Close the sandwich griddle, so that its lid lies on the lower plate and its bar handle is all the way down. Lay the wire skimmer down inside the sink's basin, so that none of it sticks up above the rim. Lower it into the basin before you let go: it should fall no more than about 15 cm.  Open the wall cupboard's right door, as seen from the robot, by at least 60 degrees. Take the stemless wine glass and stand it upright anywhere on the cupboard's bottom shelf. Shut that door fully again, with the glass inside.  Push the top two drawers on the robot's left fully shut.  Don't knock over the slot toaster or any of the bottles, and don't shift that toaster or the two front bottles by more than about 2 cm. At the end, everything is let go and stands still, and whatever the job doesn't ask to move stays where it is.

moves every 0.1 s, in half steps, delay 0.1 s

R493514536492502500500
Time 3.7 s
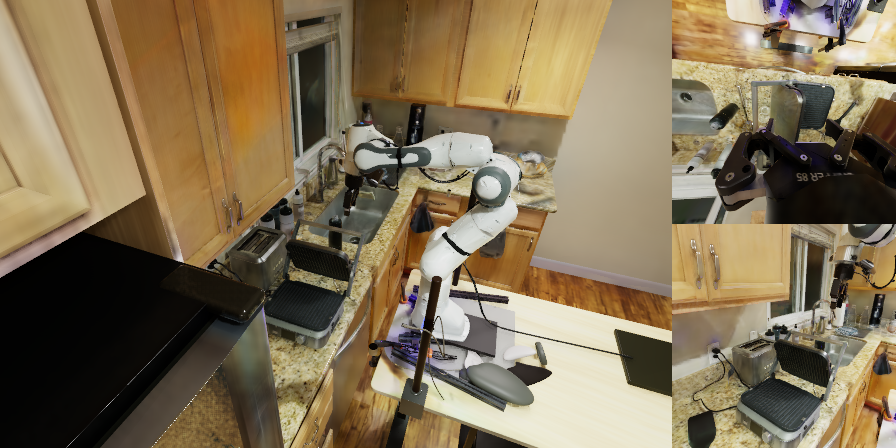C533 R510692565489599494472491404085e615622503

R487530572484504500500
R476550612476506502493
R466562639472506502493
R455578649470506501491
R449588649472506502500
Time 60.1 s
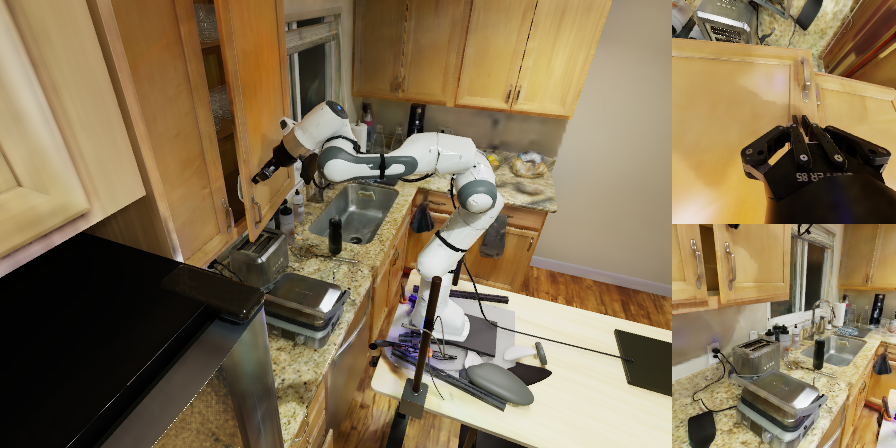C533 R430629512427567517481503402010e593619494

R428486521496510508500
R450484511496508506500
R464484505498508506500
R470486505498506506500
R472490506498506506500
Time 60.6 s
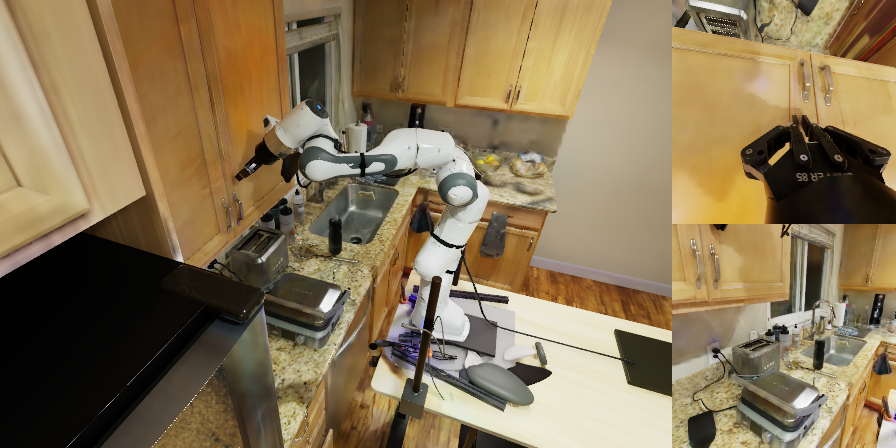C533 R420628515427566519477502403010e583618498

R474494508498504504500
R470494509
R470494509
R470494509498502506500
R470494509496500506500
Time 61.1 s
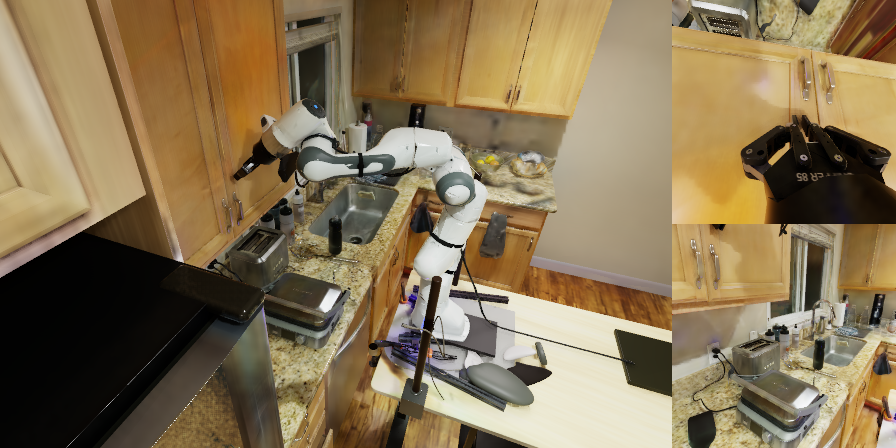C533 R420628515428566520475503403010e581618499

R470494509496500506500
R470494509496500506500
R470494509496500508500
R470494509498500508500
R470494509498500508500
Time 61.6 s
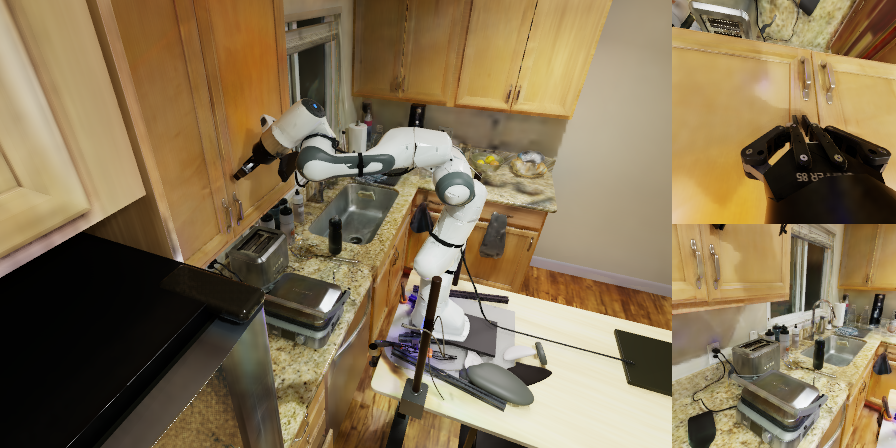C533 R420628515428567520475502403010e582618499

R508484512496500506500
R546472517496498504500
R583502541494496498500
R617536562496494492500
R631586578496494486500
R629618584498494484500
R620638588498494484500
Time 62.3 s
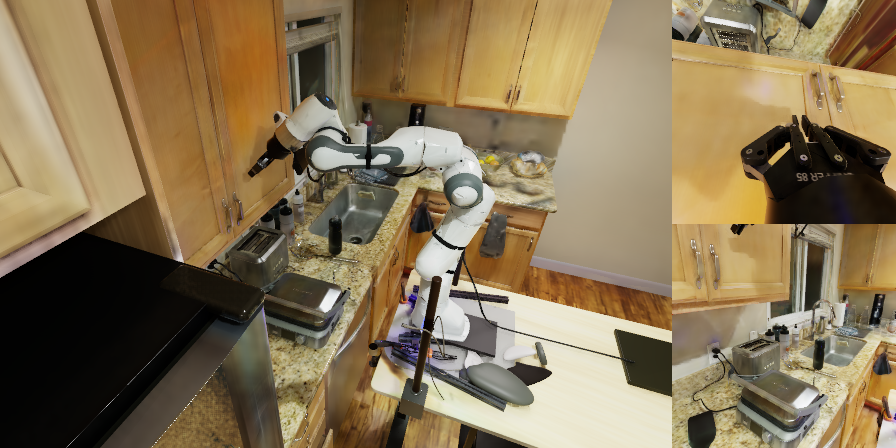C533 R433634527432572515478500402010e590618497

R610648590496494484500
R602650590496494486508
R594648590496494488508
R588644590498496490509
R584642589498496492500
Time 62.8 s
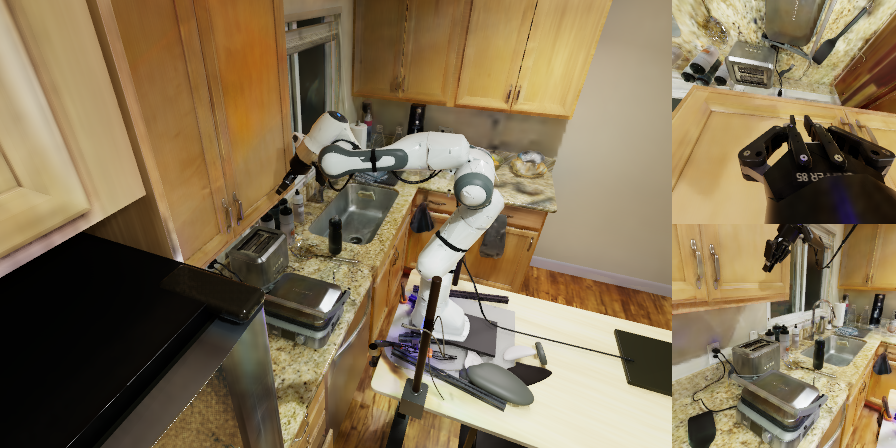C533 R449661546443581511482501402019e598618497

R582640589498498494508
R582638589498498494505
R580638591498500494508
R576638593498500494505
R574638595498500494508
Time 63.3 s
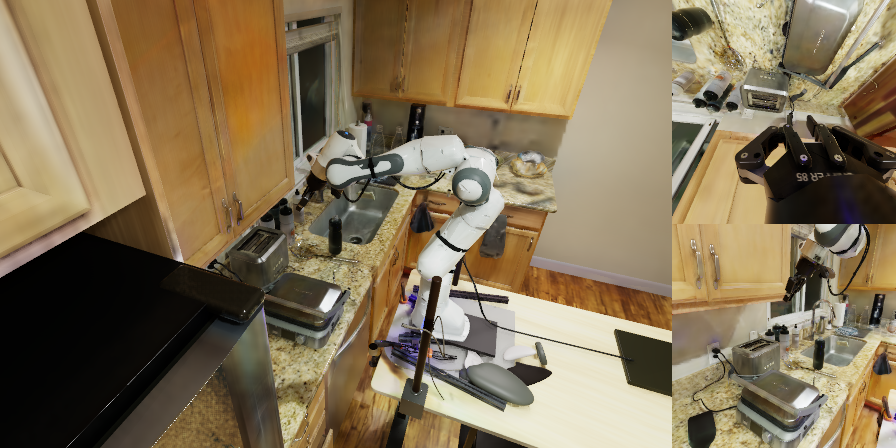C533 R464688565451587509483500402031e598618501

R572638599498502492505
R572636601498502494508
R574634605498504494505
R578632607500504494508
R580630609500504494505
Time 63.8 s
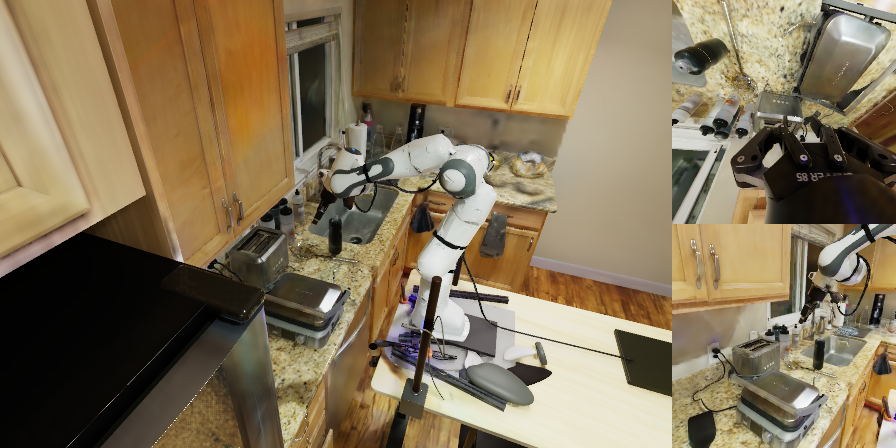C533 R478714583459591506482499402042e591617509

R584626609502504494508
R586624612502504494500
R588622612502504496500
R588620610502504496500
R588618612502504496500
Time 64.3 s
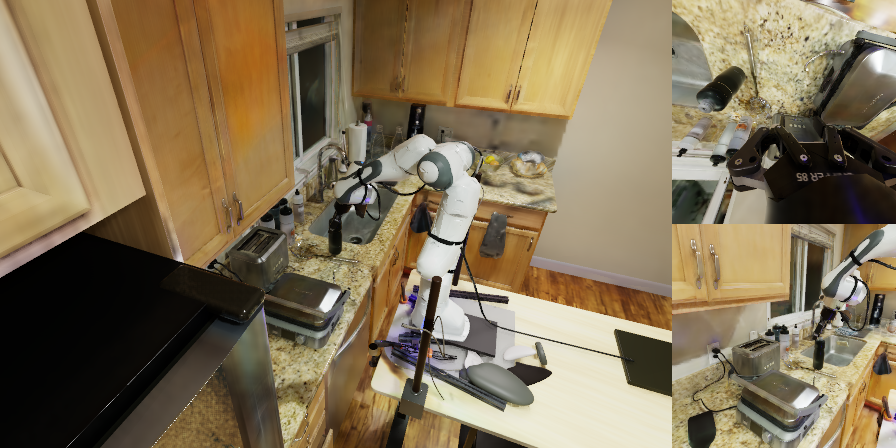C533 R495738601465594505482498402050e580618521

R586616614504502496500
R580620615504502496500
R576626615506502496500
R564638607506502496500
R552650601506502494500
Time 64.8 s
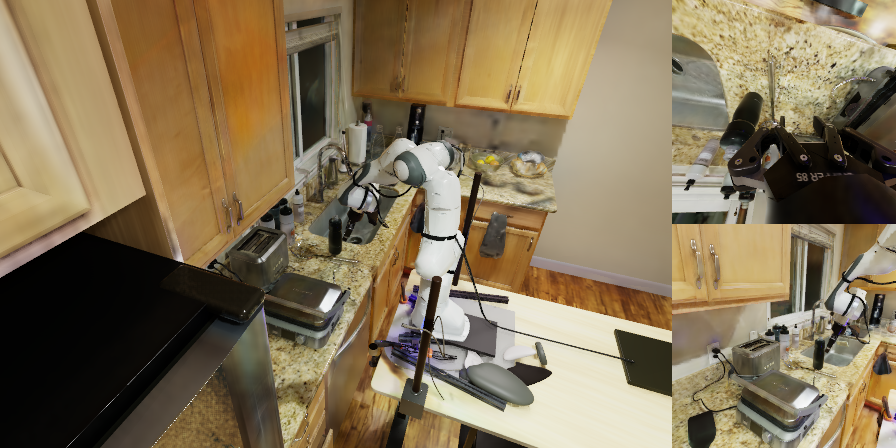C533 R510761618468595503482498402050e565625535

R529644581506502496500
R505636564506502498500
R495592544506504500500
R493550532506504500500
R498514524506504502500
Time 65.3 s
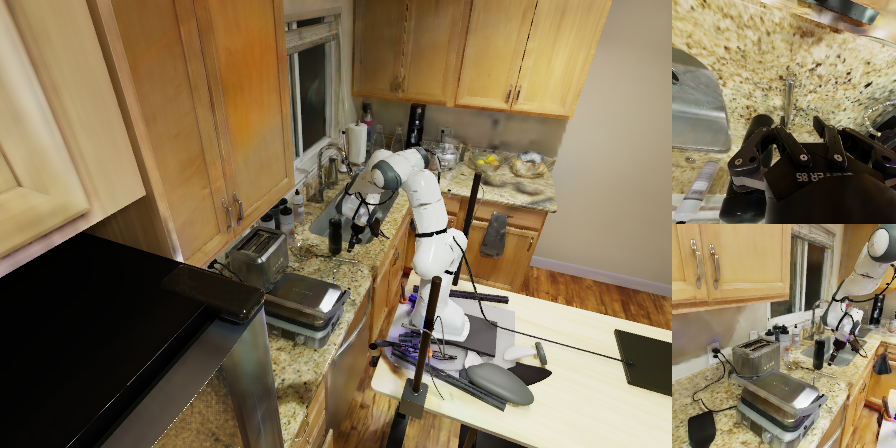C533 R513784627472596502484498401050e552636549

R502492520506506504500
R506486516506506504500
R510488512506506504500
R510490506504504504500
R508490502
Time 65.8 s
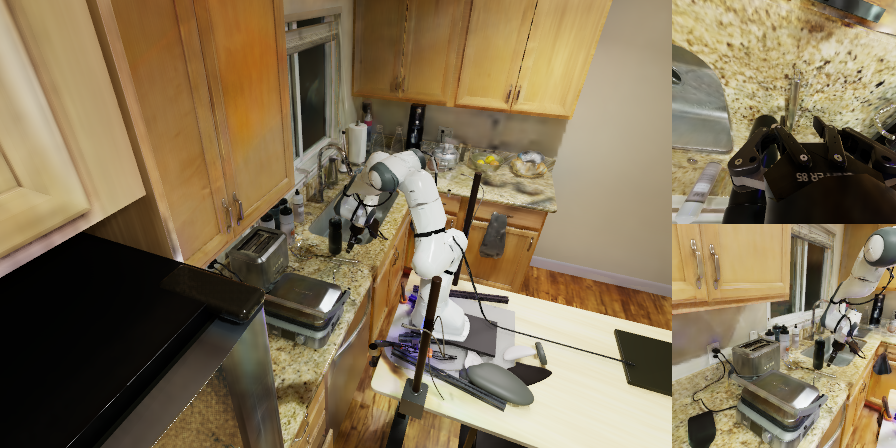C533 R512784630471595505482500402050e551638551

R504492496
R502492494
R500494490
R502496490
R502498492
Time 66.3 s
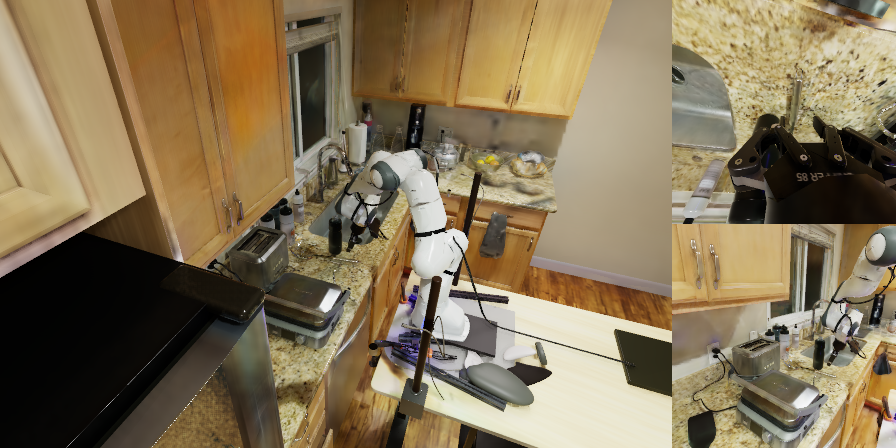C533 R512783630469595506482500402050e552637551

R504500496
hold
hold
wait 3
R490540502502502506500
R480580504504504512500
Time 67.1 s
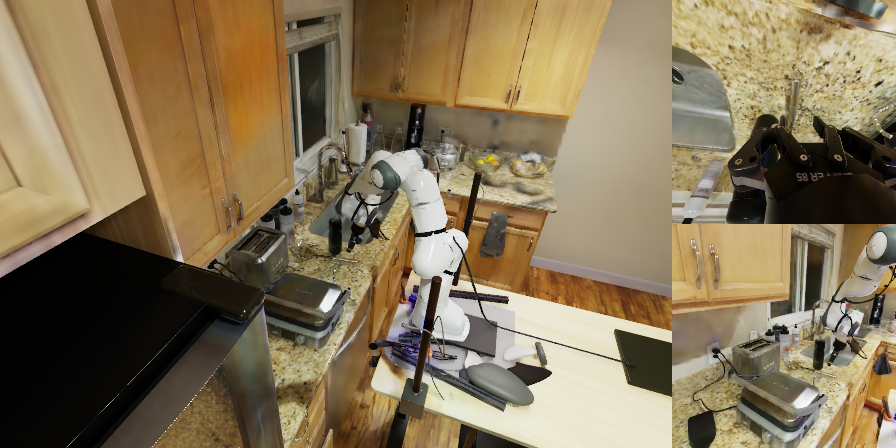C533 R512783629469595506482500402050e552638552

R474606506502504512494
R470622513500502506494
R468610523
R465594529
R470566527
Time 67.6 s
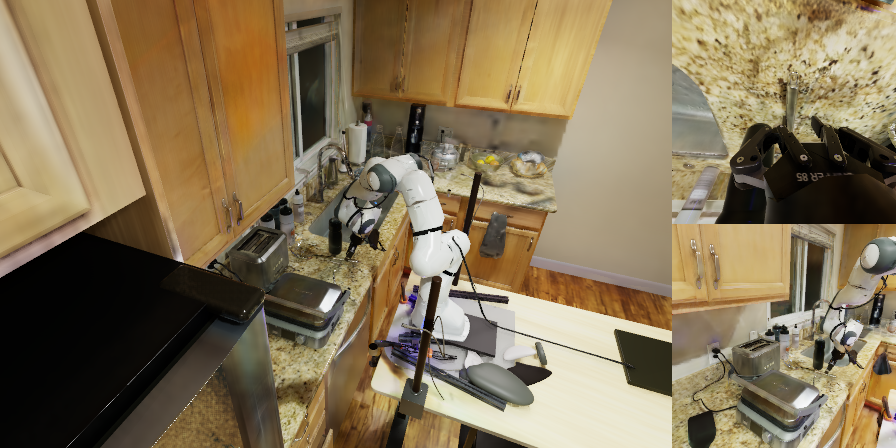C533 R509798627465593507481500402044e549645559

R478542526
R486526522
R490518520
R490516516
R492516514
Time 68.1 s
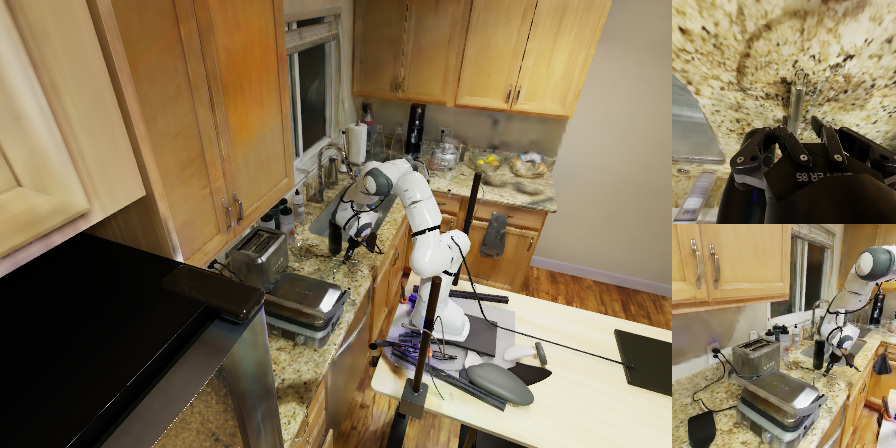C533 R507801629464593507481500402044e547650562

R492516510
R496514508
R498510504
R498504502
hold
